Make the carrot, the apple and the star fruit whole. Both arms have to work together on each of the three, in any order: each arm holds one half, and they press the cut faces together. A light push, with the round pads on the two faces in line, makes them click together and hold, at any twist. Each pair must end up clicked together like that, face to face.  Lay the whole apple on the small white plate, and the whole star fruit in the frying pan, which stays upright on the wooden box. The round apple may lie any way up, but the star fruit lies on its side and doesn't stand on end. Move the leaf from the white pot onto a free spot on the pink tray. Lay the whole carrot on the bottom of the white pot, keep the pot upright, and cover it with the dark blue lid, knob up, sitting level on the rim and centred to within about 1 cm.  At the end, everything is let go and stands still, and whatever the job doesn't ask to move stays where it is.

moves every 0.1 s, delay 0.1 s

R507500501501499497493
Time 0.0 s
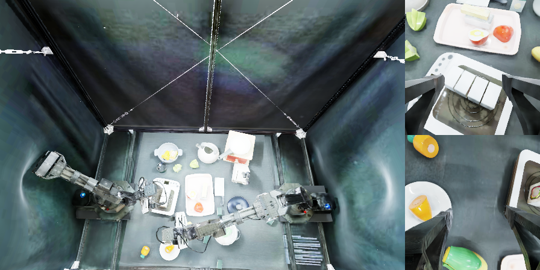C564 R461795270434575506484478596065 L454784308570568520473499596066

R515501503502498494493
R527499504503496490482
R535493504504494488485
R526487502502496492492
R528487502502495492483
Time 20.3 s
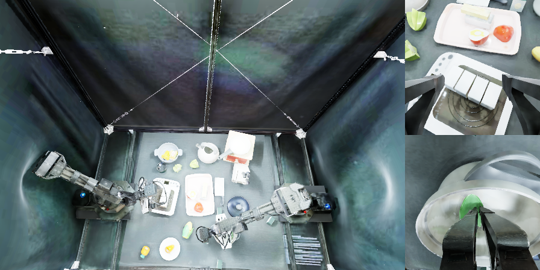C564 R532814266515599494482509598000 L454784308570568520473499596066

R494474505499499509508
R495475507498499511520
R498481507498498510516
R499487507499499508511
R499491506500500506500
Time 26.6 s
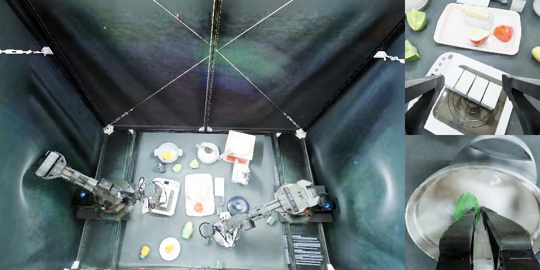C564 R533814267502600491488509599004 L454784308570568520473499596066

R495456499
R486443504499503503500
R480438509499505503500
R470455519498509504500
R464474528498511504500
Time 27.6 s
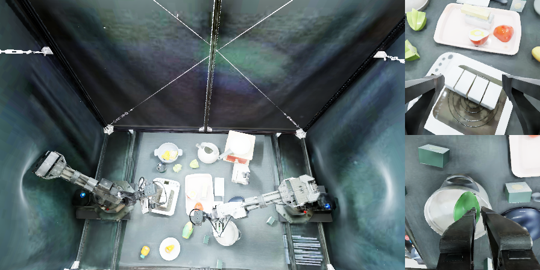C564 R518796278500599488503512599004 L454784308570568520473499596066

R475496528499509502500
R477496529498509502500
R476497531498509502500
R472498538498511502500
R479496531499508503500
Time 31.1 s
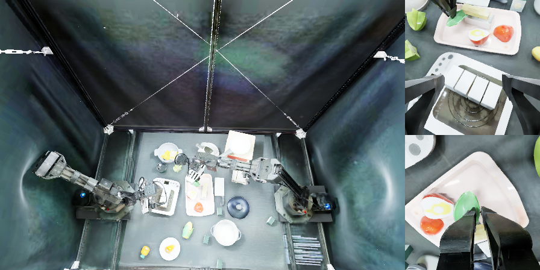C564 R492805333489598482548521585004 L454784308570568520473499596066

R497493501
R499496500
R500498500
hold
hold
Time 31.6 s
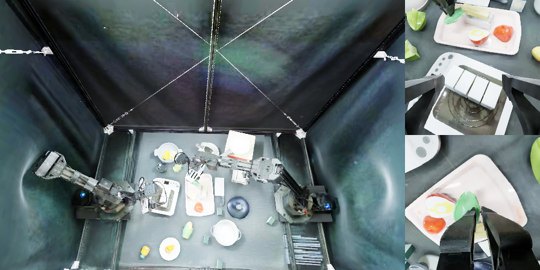C564 R491802333487598483547521585003 L454784308570568520473499596066

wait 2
R500503500502499500500
R501506500504499501500
R501511499509499503500
R501514498512498504500
R500517494509498503500
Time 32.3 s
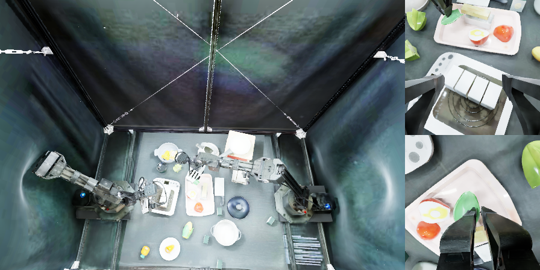C564 R491805336484598492547515587003 L454784308570568520473499596066

R501517493505498501500
R502516495502498500500
R502514497502499500500
R502514496
R502514495
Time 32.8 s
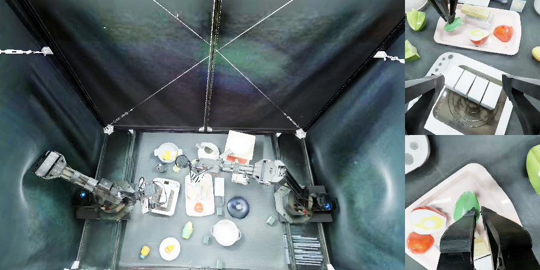C564 R491809335481598497545511588003 L454784308570568520473499596066

R502515494
R502516494
R502515494
R503514494500499498515
R504514494500499497515
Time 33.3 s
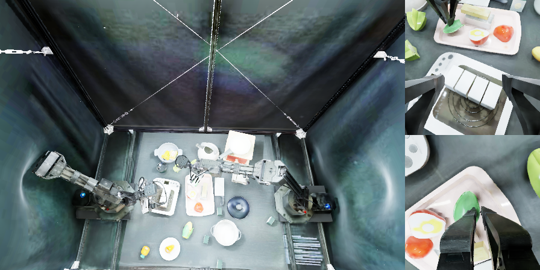C564 R490810335479598498545512589007 L454784308570568520473499596066

R505514494499499497510
R504513494499499497500
R504512494499499497500
R503510494
R502506497
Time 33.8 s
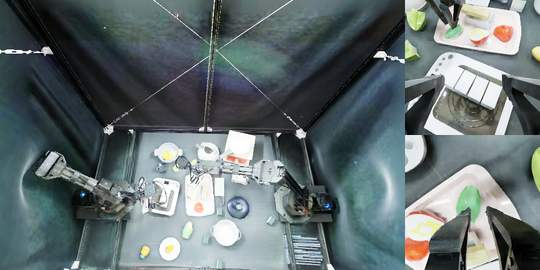C564 R491812334481598498545511589017 L454784308570568520473499596066

R502504498
R501502500
hold
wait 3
R501491500 L501500496498499501500
R501482500 L502500491496497502500
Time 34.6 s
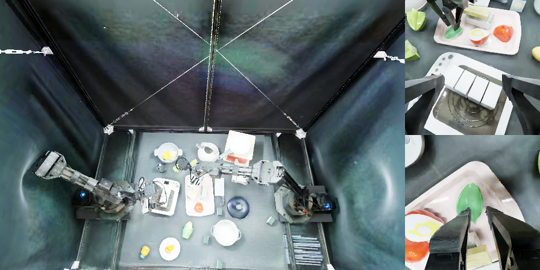C564 R492813333482598497544511589017 L453785308570569521472499596066

R496472491501494503500 L505500481491494504500
R487461483501489506500 L506500472488493505500
R486466484501491507500 L505499478491495504500
R482473477501489508515 L503500474491494505494
R478477472502486509515 L502501469490492506494
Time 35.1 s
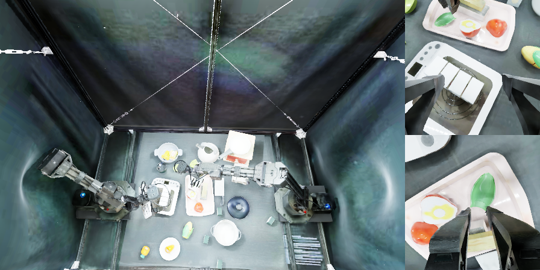C564 R490807327481598495534512593023 L455786301563576518462509592064

R479479476502487508509 L502500470491494505500
R478479472502486509513 L499501467492493506500
R477480469502485510512 L497502463490490508500
R479481474501488509507 L497502467492493506500
R480481472501487509506 L494502466493493506500
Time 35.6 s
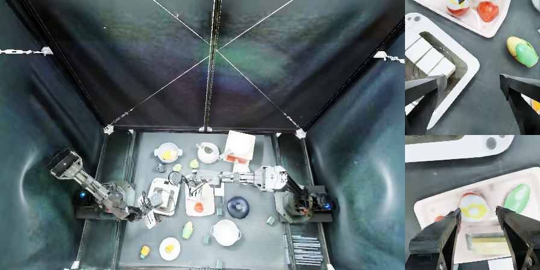C564 R484804314475596492513512599043 L454788287552584515450516585060

R480483471501486509505 L491504464494491508500
R481484473502487509500 L489504463494492508500
R482486469501487509500 L486504463495491507500
R482487468501487509500 L484505463495490507500
R483487468501487509500 L481505462496491508500
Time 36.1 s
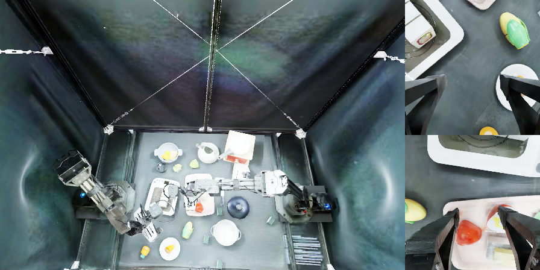C564 R479801301468594488492510599047 L450791273540590516435515575060

R484489467502487509500 L478505463497491508500
R485491466502486508500 L476505463498491508500
R485491467501486508500 L475506464498491507500
R486493464501486508500 L473506466499491507500
R486494462501486509500 L470506468500491507500
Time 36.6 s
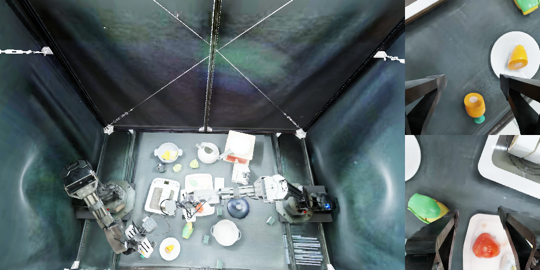C564 R475799287462591482470506595047 L440795258527594519423509564060

R488494465501487508500 L474505473500493506500
R489494463501487509500 L478506478500495505500
R489494461501486510500 L480508482501495504500
R490495465501488509500 L483506486500495503500
R492497465501488508500 L487505489500497502500
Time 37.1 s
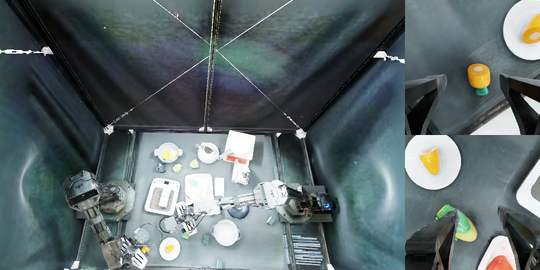C564 R472799270457587476451499587047 L431799250518595524417502556060

R493498466501488507500 L492505493
R493497470501490507500 L494504495
R494495480500494506500 L496501495
R493496484500495505500 L497499496
R493498486500496504500 L497498498
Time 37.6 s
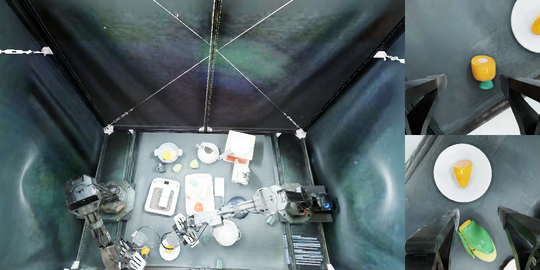C564 R471800260455585472440494579047 L430801249517595525416500555060

R493499486500496504500 L497497498
R493497485500496504500 L497497498
R493497486499497504500 L498497498
R494495490499498504500 L499497499
R493496493499498503500 L500498499
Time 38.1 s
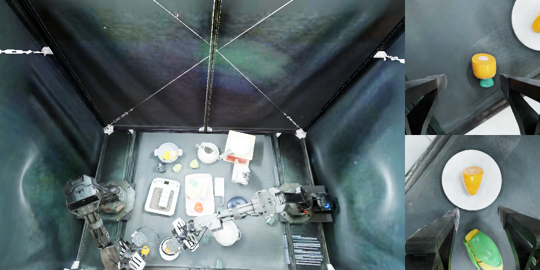C564 R471802255454584470436492576047 L429801248517596524416501555060

R493496492500498503500
R494499491500498503500
R494497491499499503500
R494495493499499503500
R494494496
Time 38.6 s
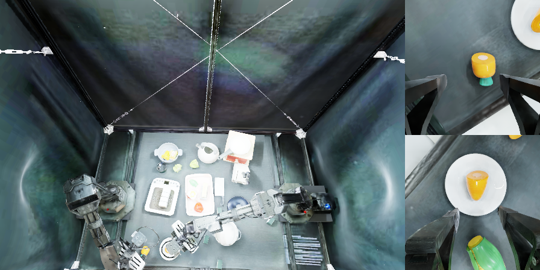C564 R470804253454583469434491575047 L429801248517596524416501555060

R494492497
R495492498
R495492498
R495492498
R496493498
R498495499
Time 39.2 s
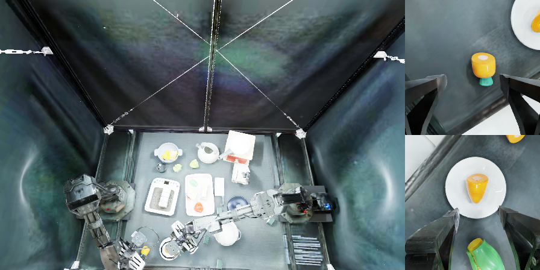C564 R469803253453582469434491575047 L429801248517596524416501555060

R499497499
R499498499
R500498499
R500497499
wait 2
R496504498 L503505499
R492510495500499501500 L508509498500499501500
R489520493 L510516498
R489526492500498500500 L512517499
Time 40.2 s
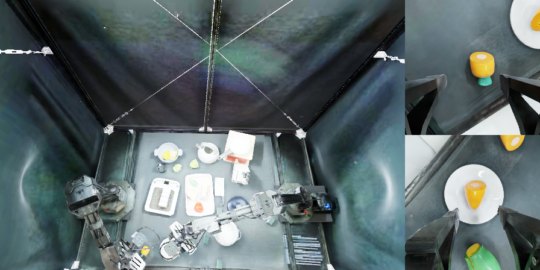C564 R466804251451581468434490575047 L430803247516596523416501554060

R491521494 L509514500
R493516495 L508514502
R495513497 L507515503
R497514497 L506515505
R498510498 L504514507
